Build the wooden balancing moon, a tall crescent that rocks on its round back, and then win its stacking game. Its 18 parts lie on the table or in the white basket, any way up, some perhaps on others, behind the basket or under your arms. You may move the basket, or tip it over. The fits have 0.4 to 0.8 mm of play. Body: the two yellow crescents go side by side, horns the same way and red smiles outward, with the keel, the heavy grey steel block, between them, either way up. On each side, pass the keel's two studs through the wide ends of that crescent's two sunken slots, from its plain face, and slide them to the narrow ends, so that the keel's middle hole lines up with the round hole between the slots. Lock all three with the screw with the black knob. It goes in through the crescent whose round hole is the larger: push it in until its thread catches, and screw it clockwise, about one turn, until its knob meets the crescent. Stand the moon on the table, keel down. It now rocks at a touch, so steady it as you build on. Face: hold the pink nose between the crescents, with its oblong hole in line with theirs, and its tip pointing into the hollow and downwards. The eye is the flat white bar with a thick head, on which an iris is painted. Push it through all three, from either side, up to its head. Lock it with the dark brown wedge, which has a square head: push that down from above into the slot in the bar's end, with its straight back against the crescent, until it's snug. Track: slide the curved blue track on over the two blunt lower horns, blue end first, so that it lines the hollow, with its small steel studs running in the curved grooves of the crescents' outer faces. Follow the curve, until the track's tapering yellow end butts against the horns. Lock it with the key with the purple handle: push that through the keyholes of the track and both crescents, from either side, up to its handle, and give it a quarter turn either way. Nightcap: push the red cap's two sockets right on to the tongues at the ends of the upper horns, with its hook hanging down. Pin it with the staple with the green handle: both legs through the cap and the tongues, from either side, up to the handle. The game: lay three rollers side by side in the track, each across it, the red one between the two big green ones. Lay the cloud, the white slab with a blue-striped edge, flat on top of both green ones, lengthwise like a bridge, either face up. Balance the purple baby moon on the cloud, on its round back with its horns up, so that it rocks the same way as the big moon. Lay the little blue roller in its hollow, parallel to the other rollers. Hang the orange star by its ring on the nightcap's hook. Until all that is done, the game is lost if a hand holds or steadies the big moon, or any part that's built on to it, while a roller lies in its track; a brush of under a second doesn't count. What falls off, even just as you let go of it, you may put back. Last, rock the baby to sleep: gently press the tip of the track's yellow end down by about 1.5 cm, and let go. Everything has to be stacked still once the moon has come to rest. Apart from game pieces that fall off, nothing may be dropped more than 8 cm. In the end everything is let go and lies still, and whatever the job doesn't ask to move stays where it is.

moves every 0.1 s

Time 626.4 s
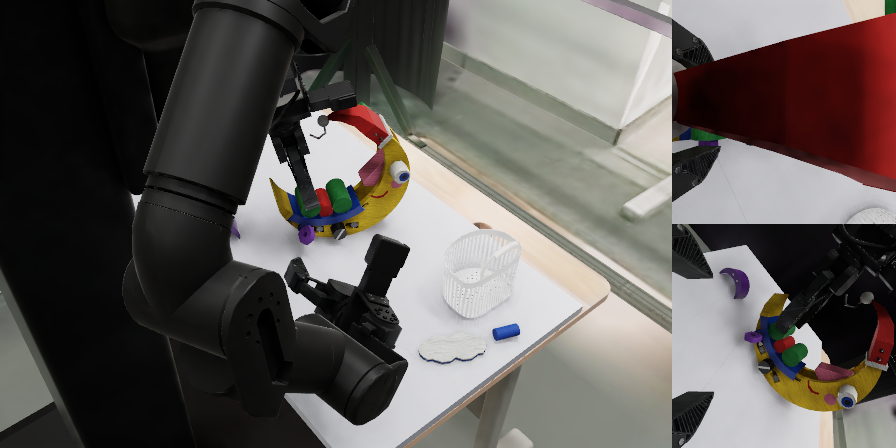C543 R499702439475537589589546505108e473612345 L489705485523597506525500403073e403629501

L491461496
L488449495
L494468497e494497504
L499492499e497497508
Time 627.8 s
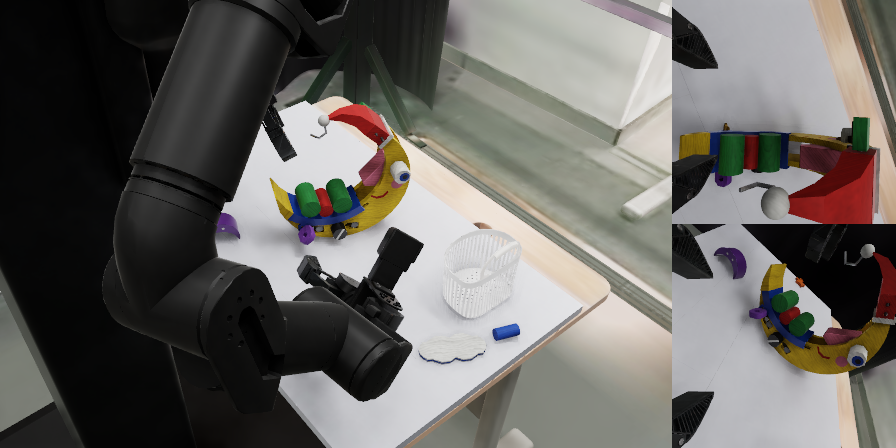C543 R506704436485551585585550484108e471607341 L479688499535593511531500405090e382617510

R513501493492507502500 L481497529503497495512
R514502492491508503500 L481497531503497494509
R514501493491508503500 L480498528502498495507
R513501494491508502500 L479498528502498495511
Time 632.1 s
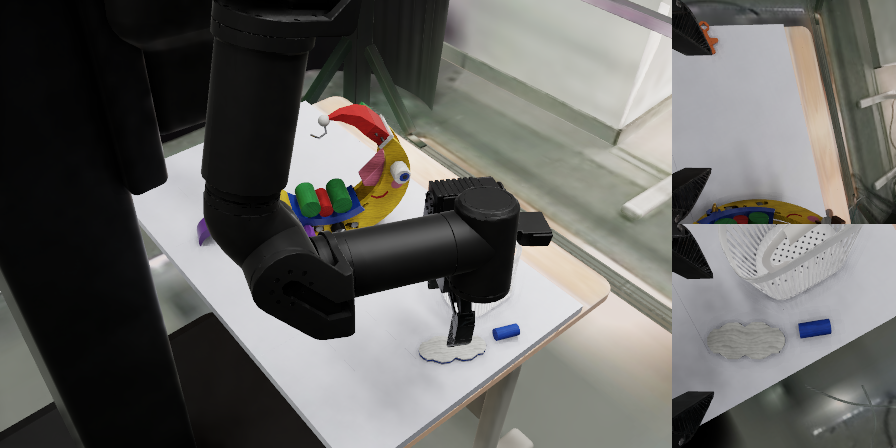C543 R545712417500600501515501401108e486631379 L462684529553582522539500408107e358584518

hold
hold
R500507499499500500477
R500514499499500500477
R499516500500499500464e509496483
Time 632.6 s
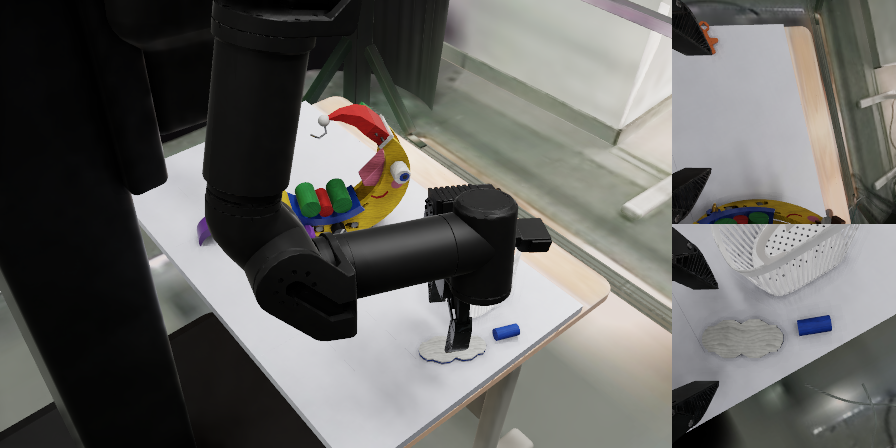C543 R545716417501600501515501401087e487631377 L462684529553582522539500408107e358584518

R499516500500499500475e512495479
R497517497499498500486
R497515499499498500495
R498511500
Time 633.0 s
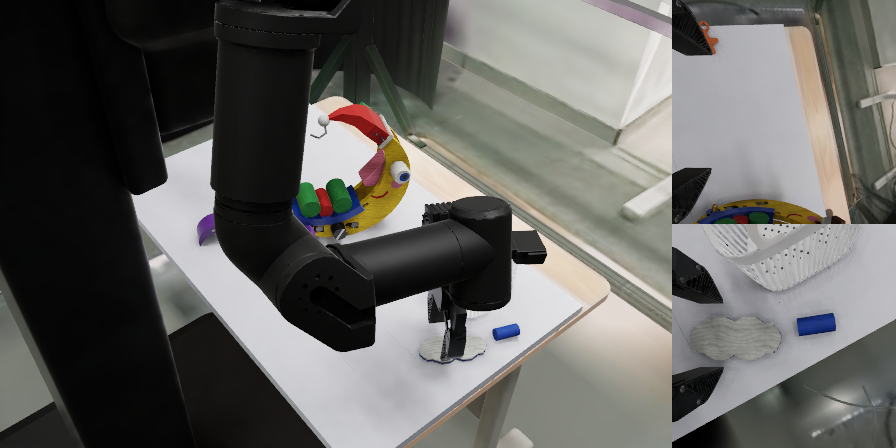C543 R545722416501600500516500401068e490629372 L462684529553582522539500408107e358584518

R499506501e511495486
R500505501e513494484
R498507496
R496508500
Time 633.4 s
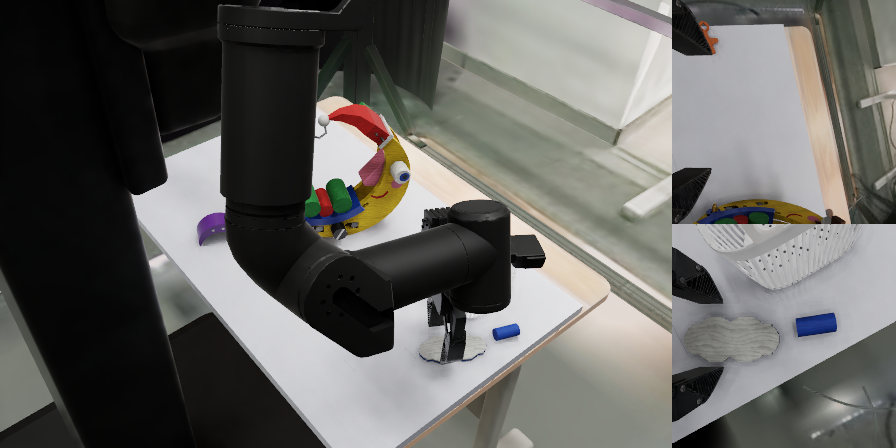C543 R545724416501600500516500401068e494628368 L462684529553582522539500408107e358584518

R498508500
R500507500e509497495
R501504501e508497494
hold
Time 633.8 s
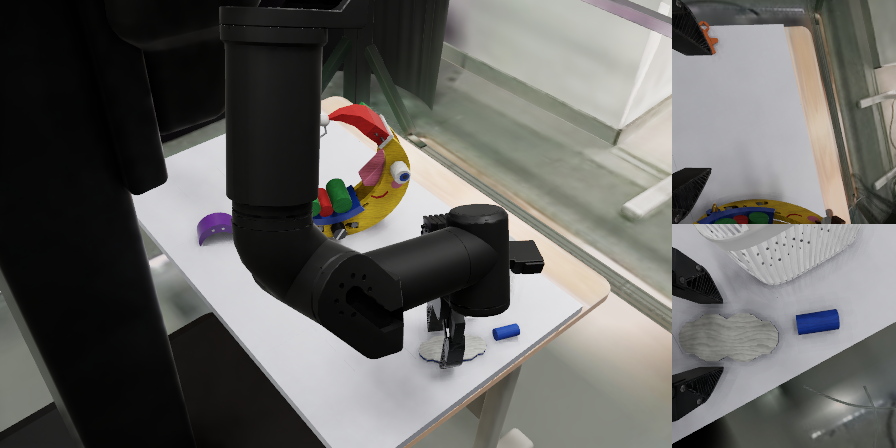C543 R545726416501600500516500401068e495627367 L462684529553582522539500408107e358584518

R499500502
hold
R500500501500500500460
R500500501500500500460
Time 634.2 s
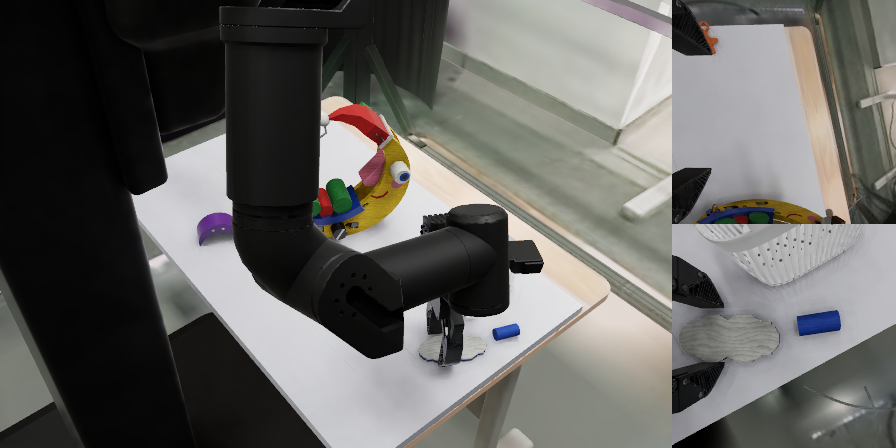C543 R545726416501600500516500401054e495627367 L462684529553582522539500408107e358584518

R500500501500500500460
R499500501500500500460
R499500501500500500460
R499501501501500501460
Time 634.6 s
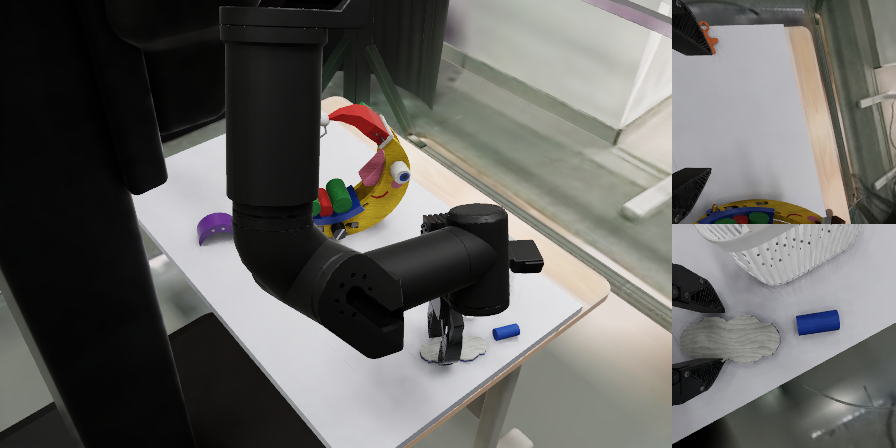C543 R545726416501600500516499401049e495627367 L462684529553582522539500408107e358584518

R499501501
hold
hold
hold
R498487502
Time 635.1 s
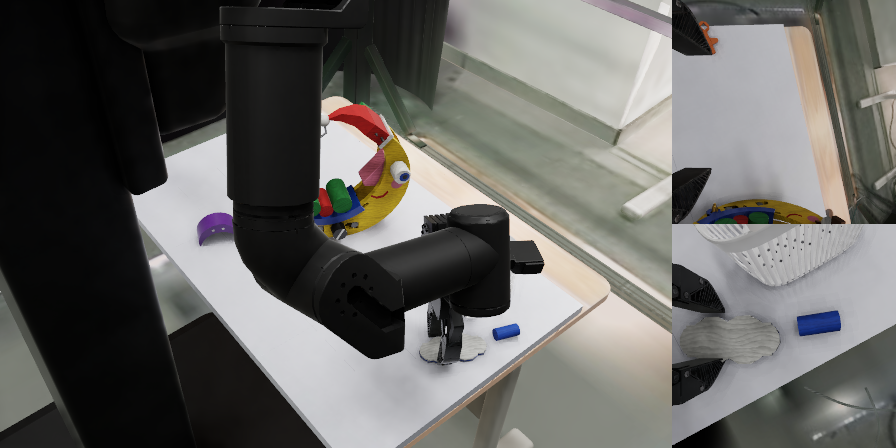C543 R545725416500600500516500401049e495627366 L462684529553582522539500408107e358584518

R497473503502500500490
R487473510509500501490
R477480513514500502490
R470485513517500503490e480485471
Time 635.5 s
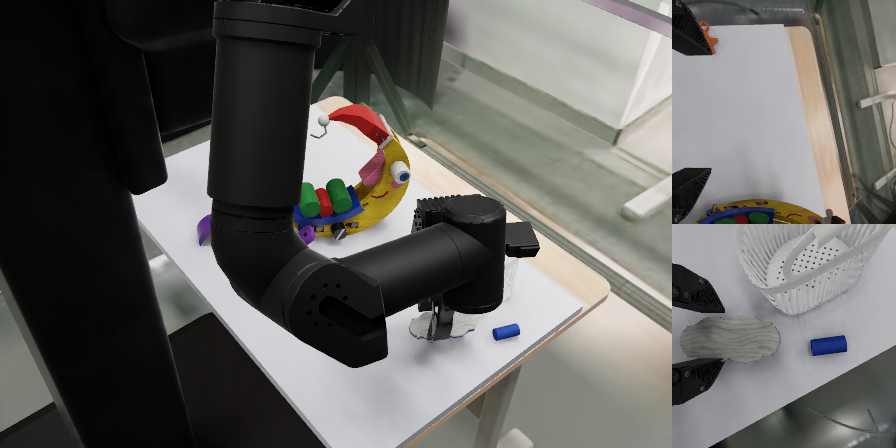C543 R539715422498599516516516403049e490625361 L462684529553582522539500408107e358584518

R469486513517501503490e481483469
R479492503509500502490
R478492507510500502490
R475487514516500502490
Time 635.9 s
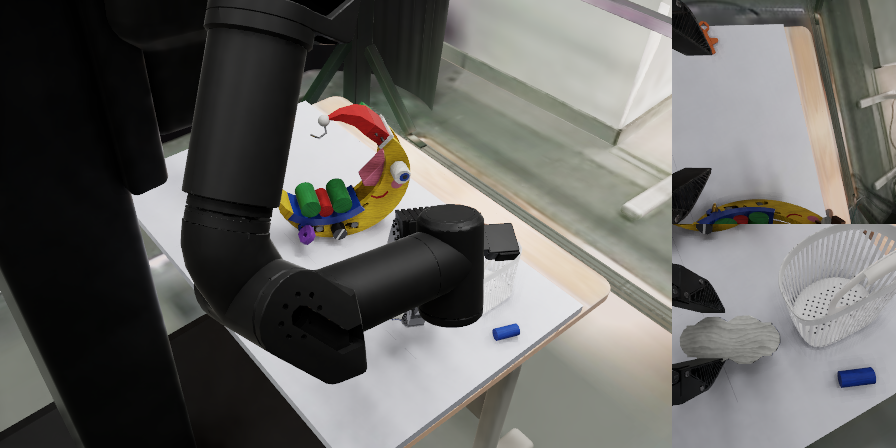C543 R531711426496594533515533407049e484620353 L462684529553582522539500408107e358584518

R480492507510500502490
R480493505510500502490 L502500488493499497500
R475487515516501502490e486484483 L503500477486498493500
R479492506509501502490e491487486 L500501484490498495500
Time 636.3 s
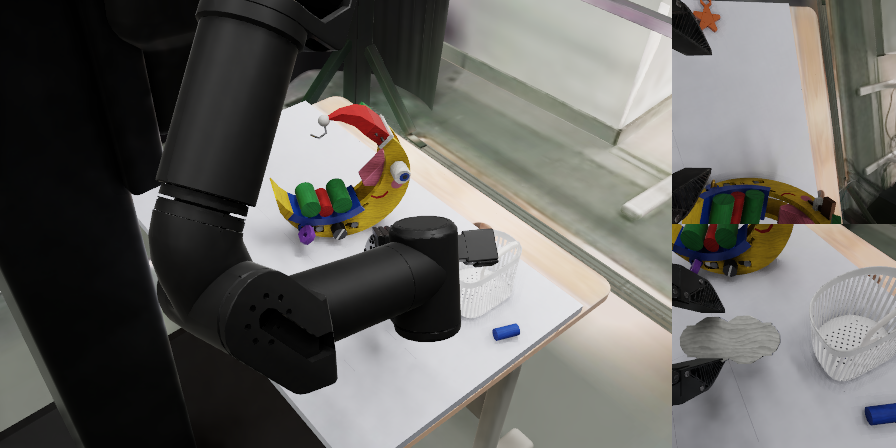C543 R521706432493585553513553416049e477615347 L463684523557581514540487409107e357583517

R477493506509499503490 L499502485491498495500
R473487515516499503490 L503500478486498492500
R478493508510500502490 L500502484490498496500
R477493507510500502490 L500501485490498496500
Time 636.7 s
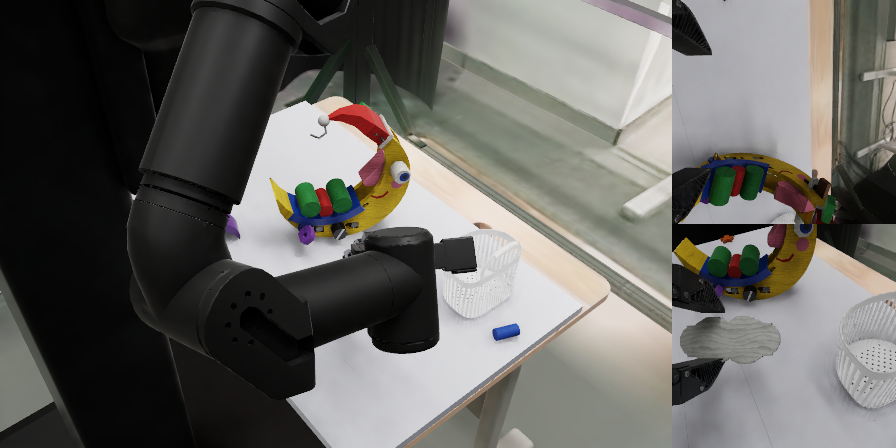C543 R513702436491574567512567427049e473611343 L464684516564577503539470413107e355583513

R473487515516500503490 L503499476485498492500
R478492509510500503490 L500502484490498495500
R478493509510500503490 L499503484490498496500
R474487515516500503490e494491494 L503499477486498492500
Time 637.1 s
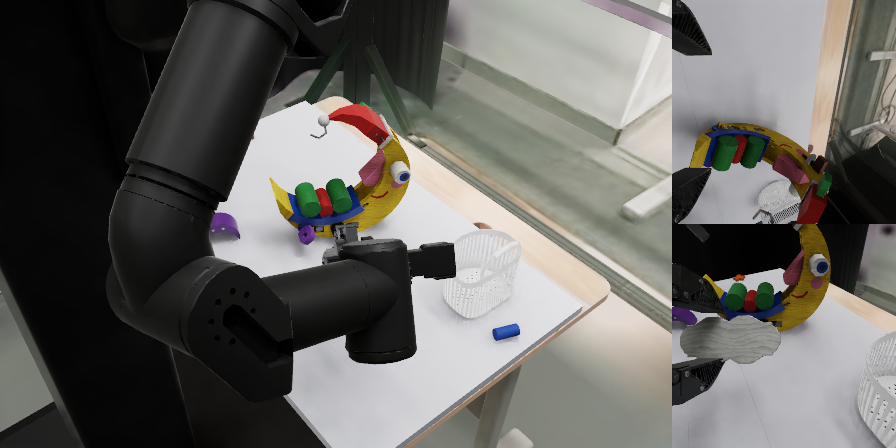C543 R504697442489559580509581442049e470608342 L465684508571570490537452421107e354584510

R477493509510500503490e497492494 L502501485490498495500
R476494508510500502490 L502501484490498495500
R473487514516500502490 L505498478486498492500
R476493509510500503490 L502501484490498495500
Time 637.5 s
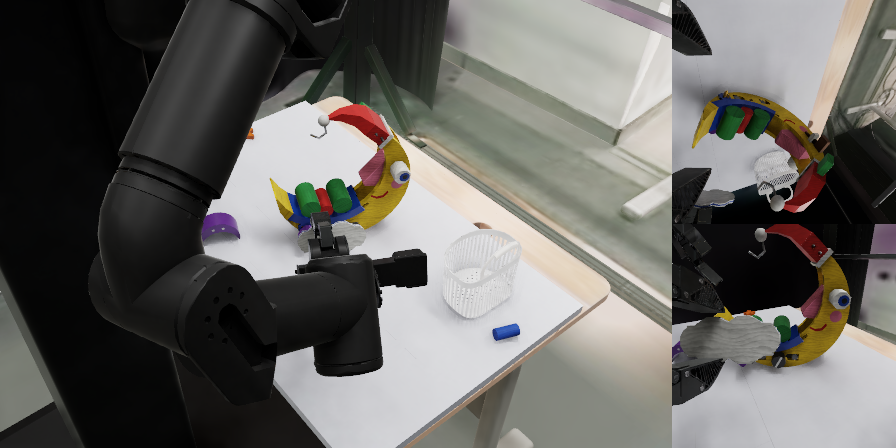C543 R495692446487543590507590458049e468606341 L466683500577561481533436431107e354586507

R478493510510500503490 L503501485490498495500
R474487515516500503490 L505499478486498492500
R478492511511500503490 L502501485490499495500
R479492511511500503490 L503501485490498495500
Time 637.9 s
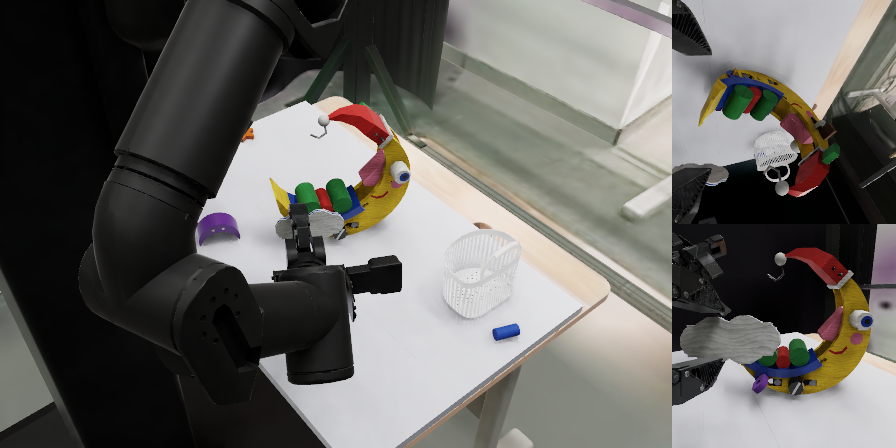C543 R487688451486526596504597475049e466607342 L467683493582550473528423442107e354590503

R475486515516500502490e501507506 L505499479486498492500e503516483
R479492512511500502490e503505504 L503501483489498495500
R478492511511499502490 L504501485490498495500
R474487515516500503490 L505498479486498492500
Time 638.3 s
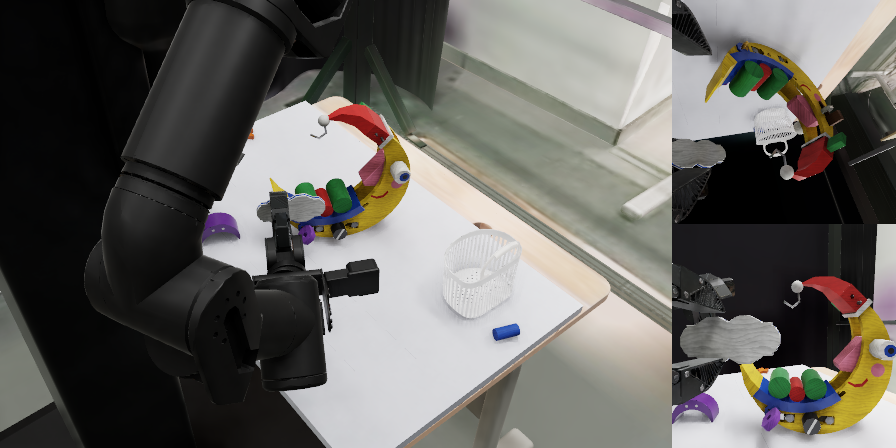C543 R478683455486505599501600495049e466609345 L468683485587537467521412458107e356595498

R479492513511500503490 L503501484490499495500
R492498506503500501490 L504501484490499495500
R500499502e508500496 L506498477485498492500
Re509500495 L505500474484498492500
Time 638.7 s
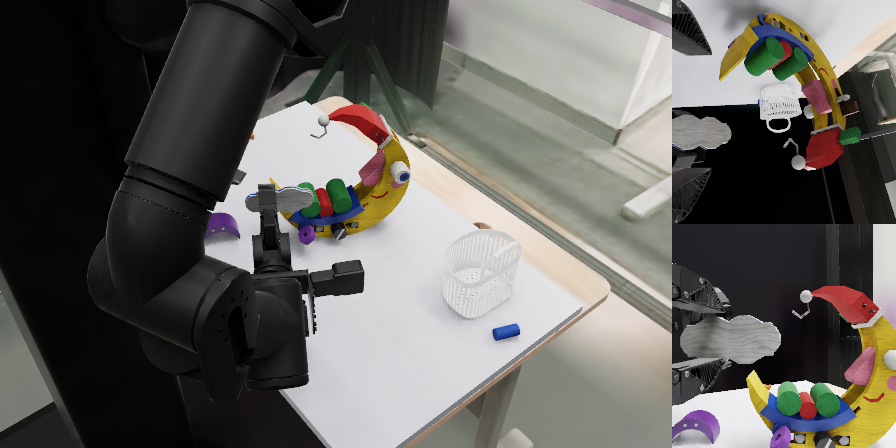C543 R475682458487499599499600501049e466611347 L469682477590524464514405472107e358600495

R497500500 L505501479487498493500
L504501484489498495500
L503500491494499497500
L503500493495499497500
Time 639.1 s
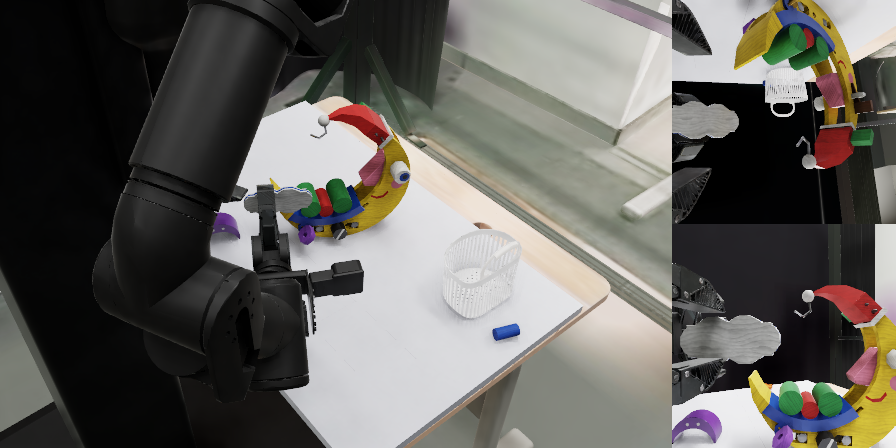C543 R475682457486499599499600501049e467611346 L470682470592511463506401488107e361606490

L504499492494499497500
Re507500497 L503500491494499497500
Re508500497 L503499493495499497500
L503500493496500498500
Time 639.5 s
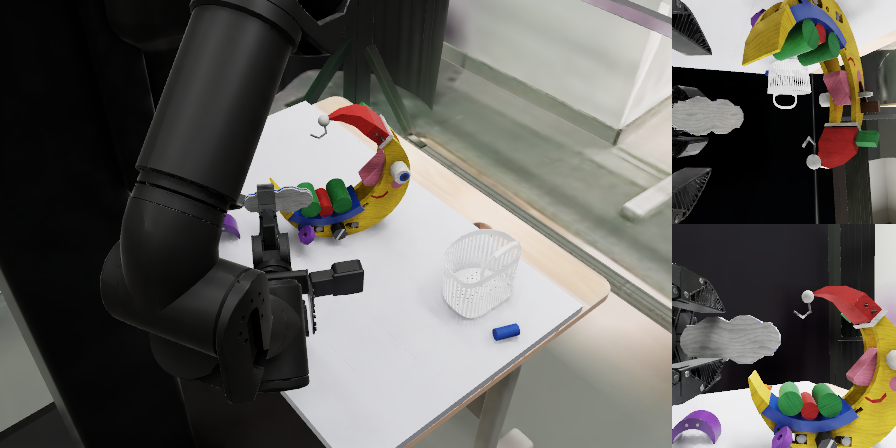C543 R475682457486499599499600501049e469611345 L470682467593504463503400495107e363608488

L504499493495500497500
L504499493495499497500
L503500496497499499500
L502499499
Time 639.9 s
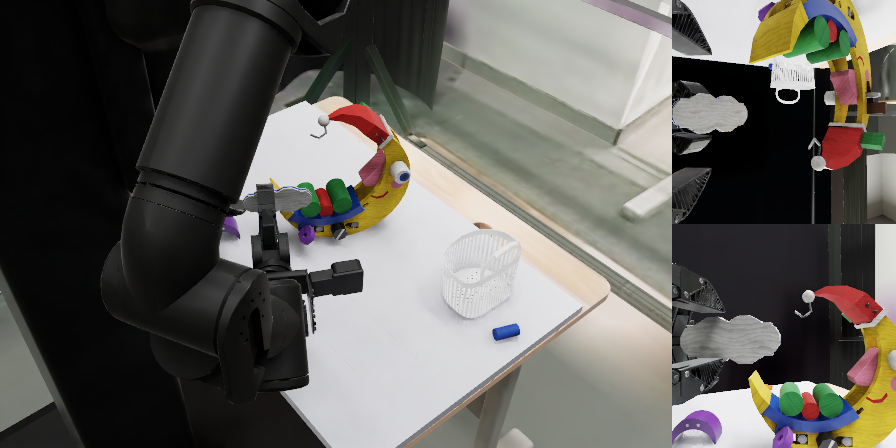C543 R474682457486499599499600501049e469611345 L470682465593500463500400500107e365610487

L502499500
L502499500
L502499500
L502499500
L502499500
L502499500
L502499500
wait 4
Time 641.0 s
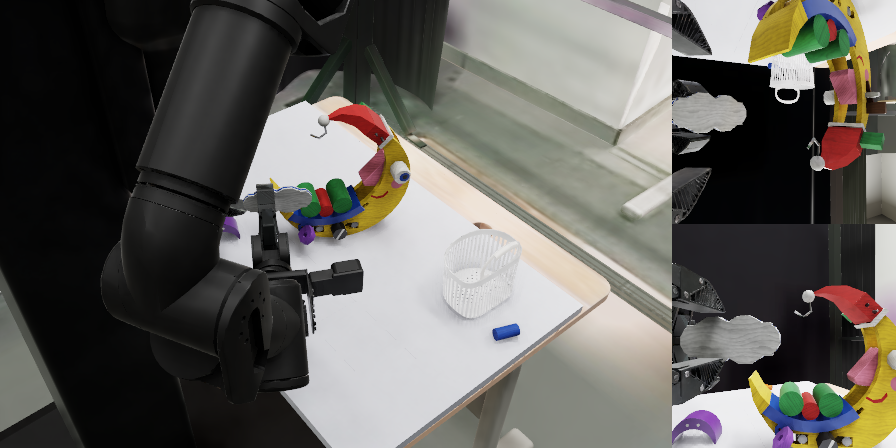C543 R474682458486499599499600501049e469611345 L471682465593500463500400500107e365610487

L506500497500500500477
L512499495500500500477
L515498493500500500464
L515499493500500500475
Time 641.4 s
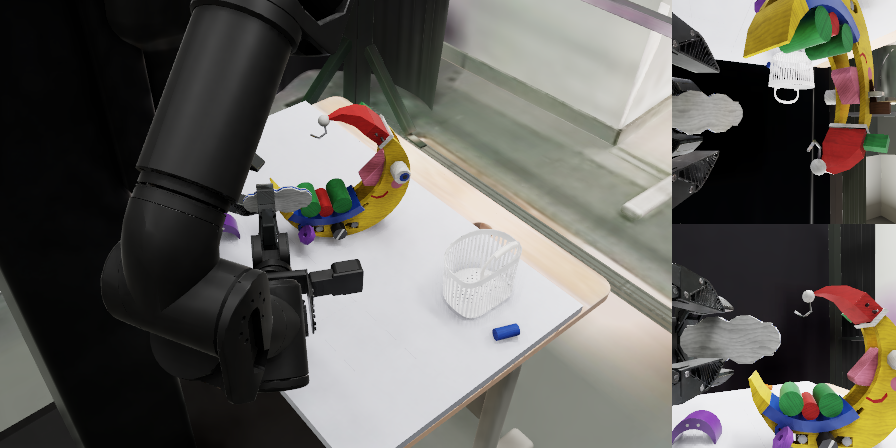C543 R474682458486499599499600501049e469611345 L476682463593501464501400500077e366612486

L514499493500500500486
L512499494500501500495
L510499496
L506500498
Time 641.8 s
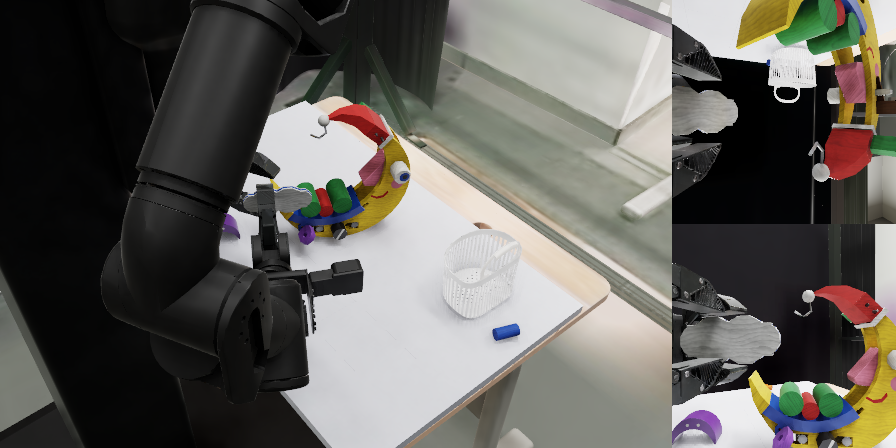C543 R474682458486499599499600501049e469611345 L480682461593500463501400501068e368614485

L504500498
L505501497
L506501497
L507500497
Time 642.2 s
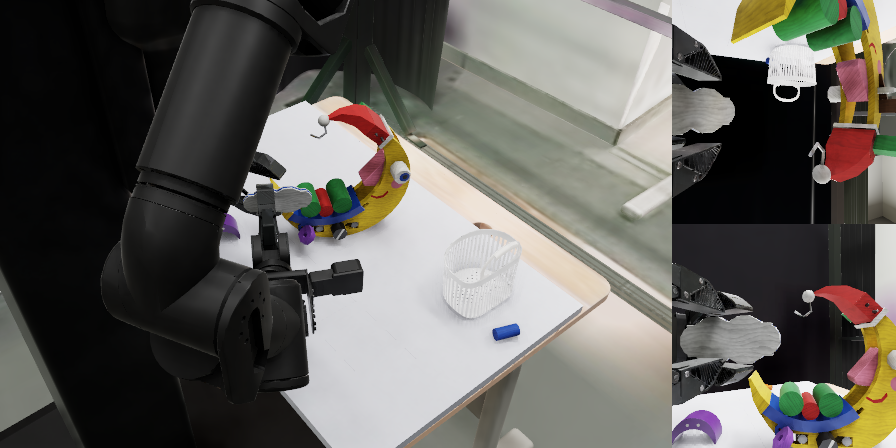C543 R474682458486499599499600501049e469611345 L483682460593500463501400501068e369615484

L505501497
L503500498
hold
hold
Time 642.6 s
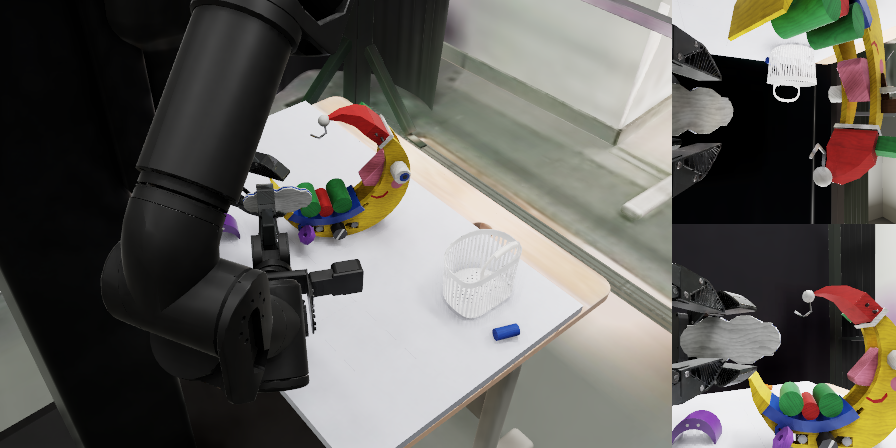C543 R474682458486499599499600501049e469611345 L484682459593500463501400501068e370615484

hold
L499501500500500500460
L499501500500500500460
L500501500500500500460
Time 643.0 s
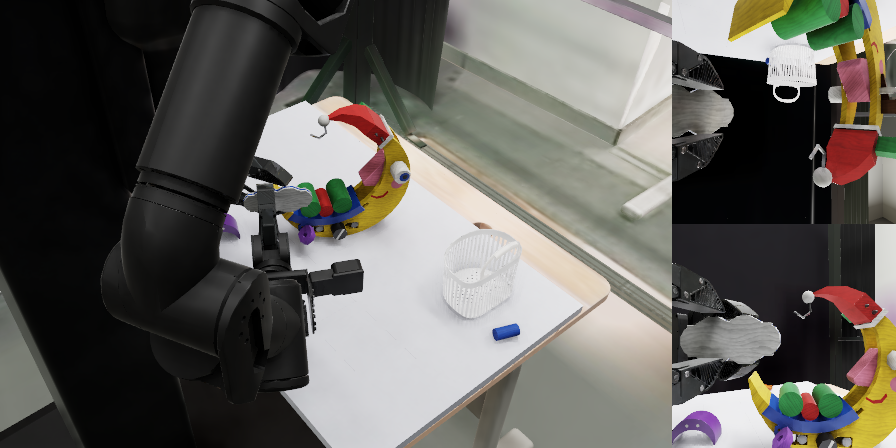C543 R475682458486499599499600501049e469611345 L484682460593501463501400501049e370615484

L500500500500500500460
L500500500500500500460
L499500500500500500460
hold
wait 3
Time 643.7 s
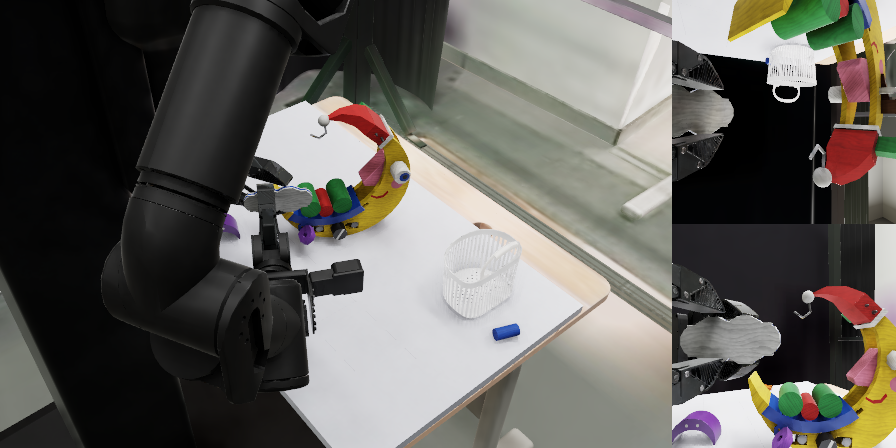C543 R475682458486499599499600501049e469611345 L484682460593500463501400501049e370615484

R500501500500500500519
R500501500500500500519
R500500500500500500516
R500499501500500500507
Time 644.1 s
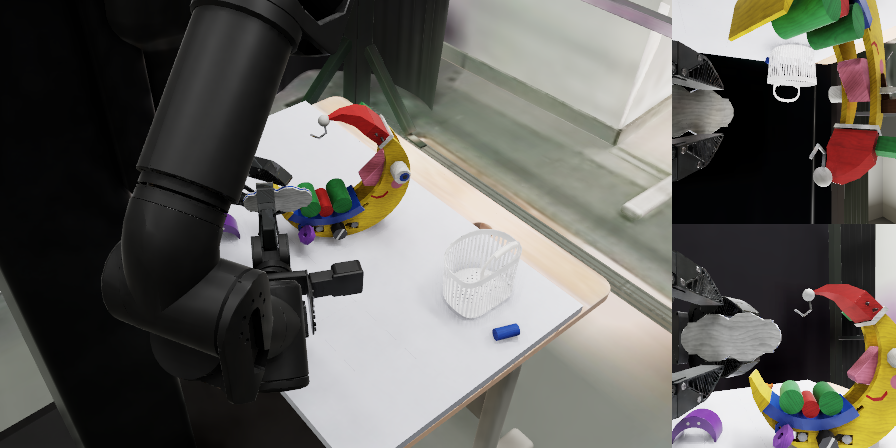C543 R474682457486500599499600500066e469611345 L484682459593500463501400501049e370615484

R500498501
R501498501
hold
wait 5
R502499488
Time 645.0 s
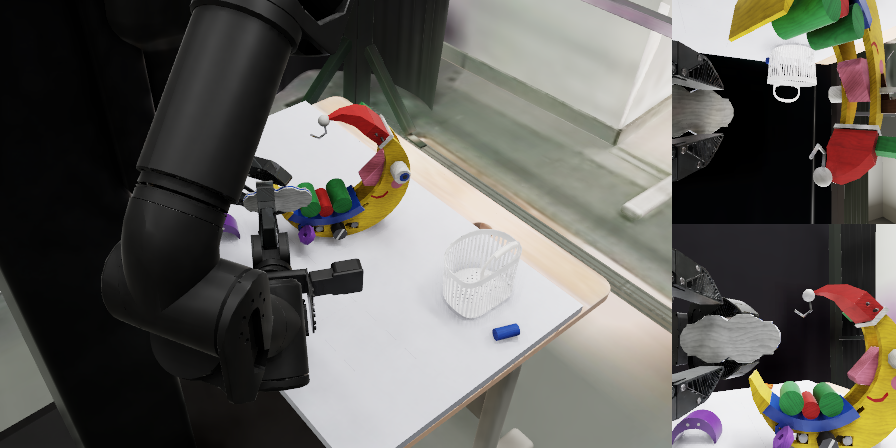C543 R475682457486499599499600501067e469611345 L484682460593500463501400501049e370615484

R504500477
R504503473
R503502477
R502502481
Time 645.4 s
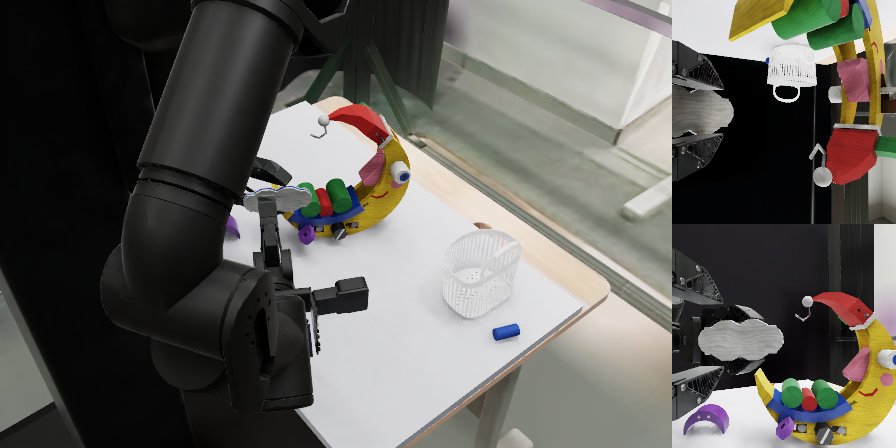C543 R476682448486499599499600501067e471608341 L484682460593500463501400501049e370615484

R502502484
R501502487
R501501490
R501501491
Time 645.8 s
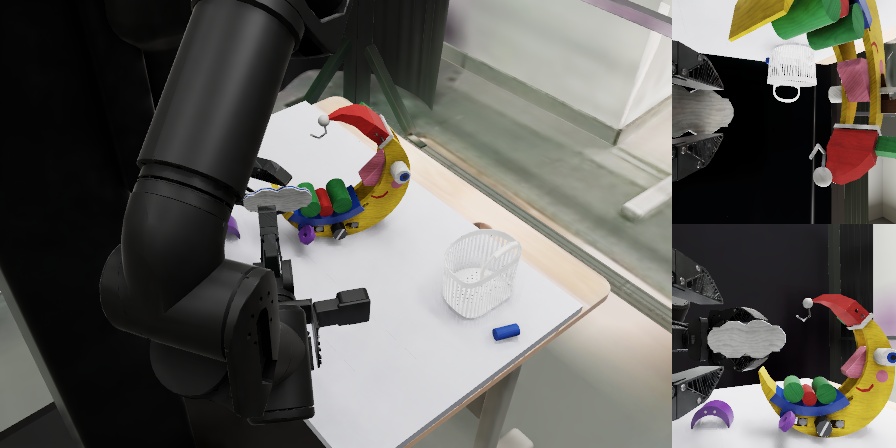C543 R476682444486499599499600501067e471606340 L484682460593500463501400501049e370615484

R502501491
R501501491
R501501492
R501501494
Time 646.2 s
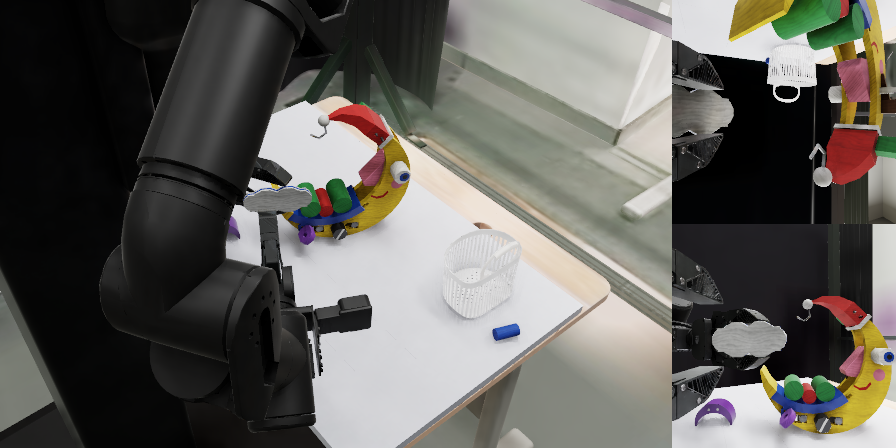C543 R477682441486499599499600501067e472605339 L484682460593500463501400501049e370615484

R501501497
hold
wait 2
L504498504508500502490
L507495509516499504490
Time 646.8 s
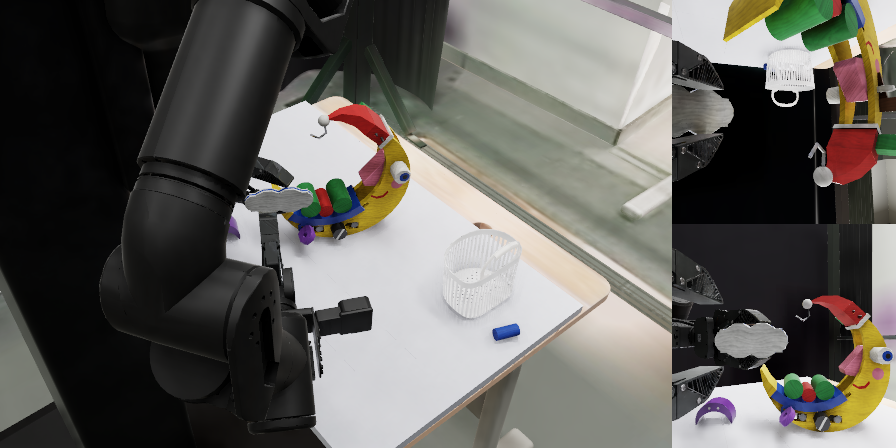C543 R477682440486499599499600500067e472605338 L485682461593506463504400492049e369614484

L509490512518499503490
L508491511518500503490
L508491512518500504490
L508490512518500504490
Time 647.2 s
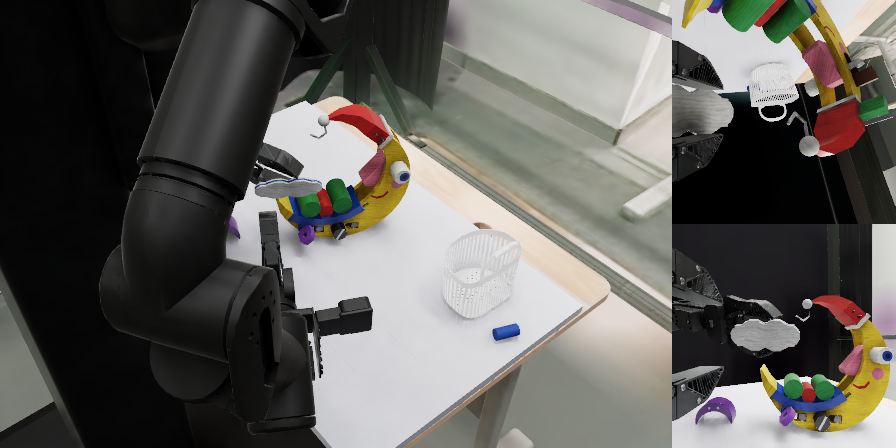C543 R477682440486499599499600500067e472605338 L488680466592522468510407465049e364609485

L509491511518500503490
L509493511518499503490
L508496511518499504490
L508498511518500504490
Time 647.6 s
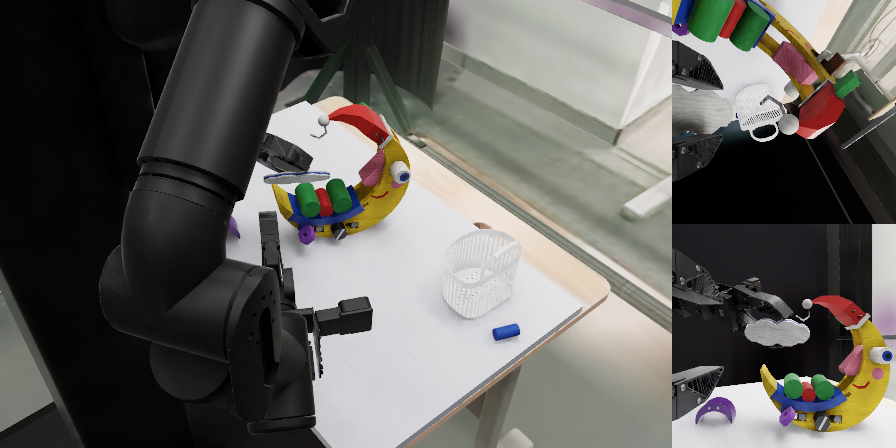C543 R477682440486499599499600500067e472605338 L491679472590536477516421441049e362607485

L509500510518500503490
L510502510518500503490e503503493
L511504511518500504490
L511505512518499504490
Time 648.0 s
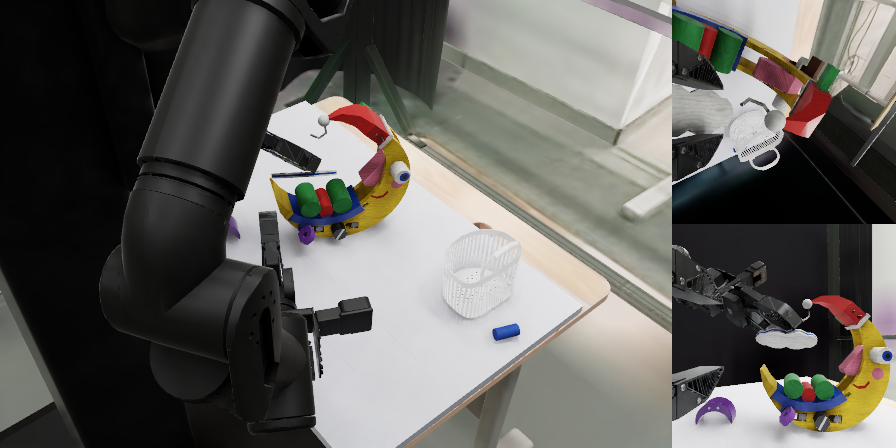C543 R477682440486500599499600500067e472605338 L494681477587547489521442421049e363609483

L511508511518499503490
L511511509517500503490
L511515510517500504490
L511516511518500504490
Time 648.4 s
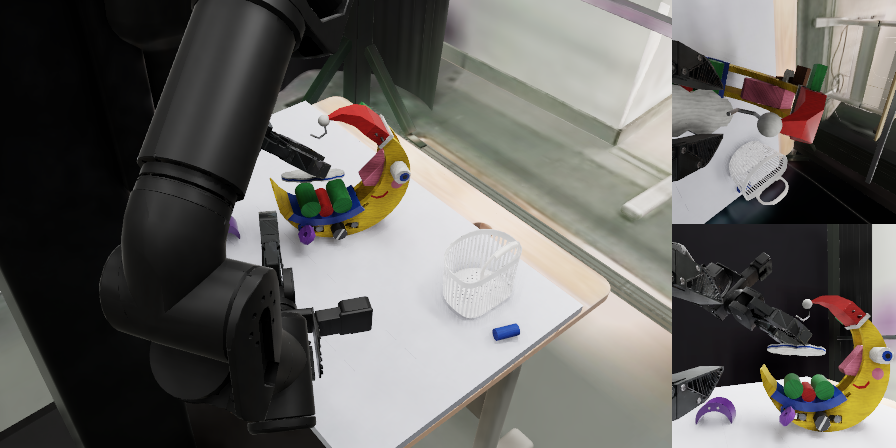C543 R477682440486500599499600500067e472605338 L497686481585553501524464410049e366612482

L510515509516500503490
L509513507513500503490
L507511506511500503490
L505505503506500501490
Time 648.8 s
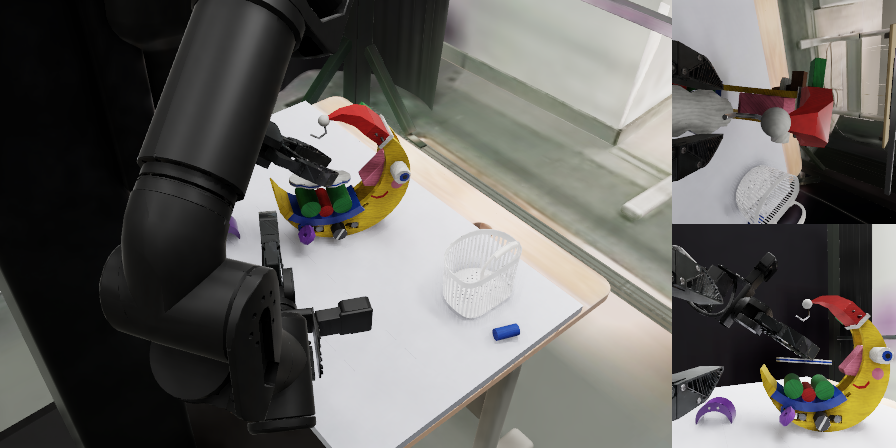C543 R477682440486500599499600500067e472605338 L500691485582556513525486404049e371616481

L504505502504500501490
L504505503506499501490
L505505503506499501490
L505506502505500501490
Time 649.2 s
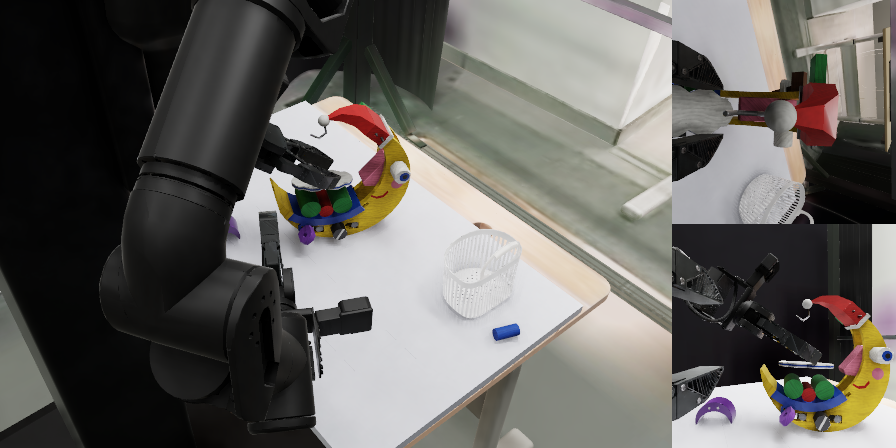C543 R477682440486499599499600500067e472605338 L501693487581556518526494404049e373618480

L505506503506500501490
L504506503506500501490
L503503501
L503501500
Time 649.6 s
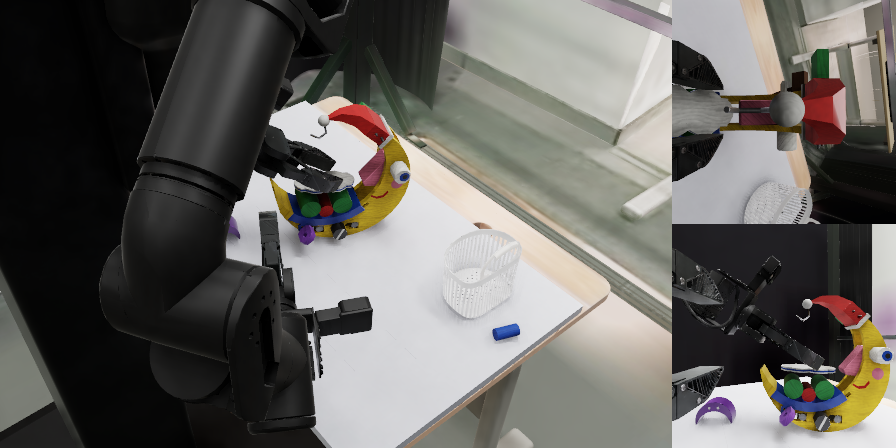C543 R477682440486499599499600500067e472605338 L502695488580555522526500403049e375619480

L502500500
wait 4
L499502499499499500490
L497504498498497499490
L495506498497496499490
